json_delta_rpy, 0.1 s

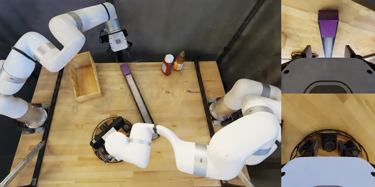R -207 17 70, 1 -1 -100, -67 74 -1, 48. L 328 29 114, -63 -22 -75, 34 -94 0, 78. Camera -285 -63 890, 43 -1 -90, -4 -100 -1

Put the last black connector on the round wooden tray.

{"right": {"position": {"x": 6.7, "y": -15.2, "z": 16.1}, "rotation": {"roll": 0.2, "pitch": 0.0, "yaw": 0.0}, "grip": 0.55}, "left": {"position": {"x": 0.5, "y": -0.4, "z": 2.6}}}
